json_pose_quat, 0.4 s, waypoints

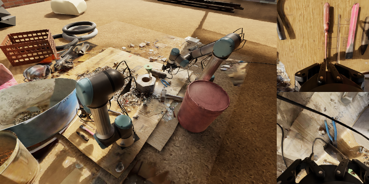R 376 -314 113, 32 -16 -93, 42 91 -1, 88. L 343 618 22, 11 5 -99, -37 93 0, 6. Camera -548 702 1042, 60 -41 -68, -56 -83 0
{"right": {"position": [0.376, -0.314, 0.113], "rotation": [0.177, 0.212, 0.960, -0.044], "gripper": 0.088}, "left": {"position": [0.343, 0.618, 0.022], "rotation": [0.060, -0.187, 0.980, 0.012], "gripper": 0.006}}

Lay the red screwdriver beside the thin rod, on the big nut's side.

{"right": {"rotation": [0.174, 0.208, 0.962, -0.040]}, "left": {"position": [0.343, 0.618, 0.026], "rotation": [0.061, -0.189, 0.980, 0.012], "gripper": 0.016}}
